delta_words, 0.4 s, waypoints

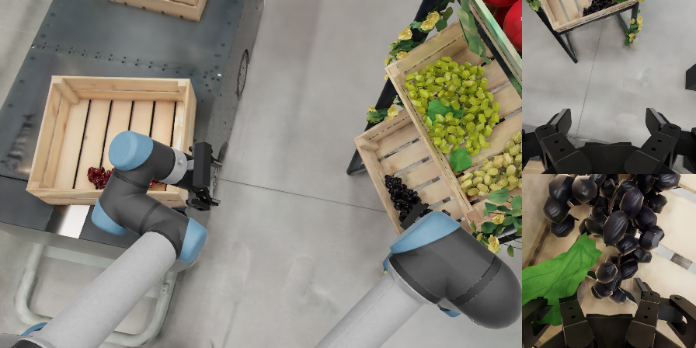R 546 1351 331, 39 89 24, 56 -44 70, 56. L -106 992 355, 50 86 7, -1 9 -100, 85. Camera 1788, 0 93 36, 100 0 0

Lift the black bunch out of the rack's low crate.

R right 1 down 5 away 1 tipaway 0 L right 0 open 1
